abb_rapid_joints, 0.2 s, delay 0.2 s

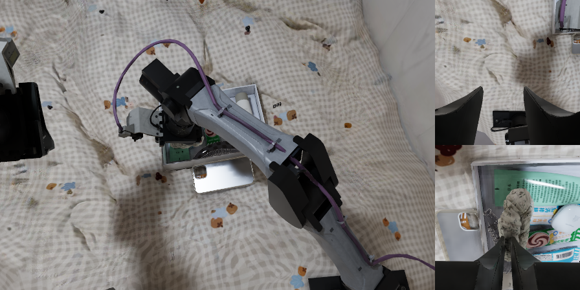R joints 42 142 131 -68 -12 -49, 366 86 73, -1 28 -96, 100 3 0, 6. L joints 12 86 113 -88 6 11, 278 305 341, 49 0 -87, -1 -100 -1, 47. Camera 67 27 810, 36 -2 -93, -9 -100 -2
T_ROB_R: MoveAbsJ [42.2,141.6,130.7,-68.0,-12.5,-48.7], vmax, fine, tool0;
T_ROB_R: g_MoveTo 5.9;
T_ROB_L: MoveAbsJ [11.7,86.2,112.9,-87.7,5.6,10.7], vmax, fine, tool0;
T_ROB_L: g_MoveTo 46.7;

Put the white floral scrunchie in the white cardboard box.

T_ROB_R: MoveAbsJ [41.7,148.2,132.3,-63.9,-10.6,-51.9], vmax, fine, tool0;
T_ROB_R: g_MoveTo 0.0;
T_ROB_L: g_MoveTo 46.3;
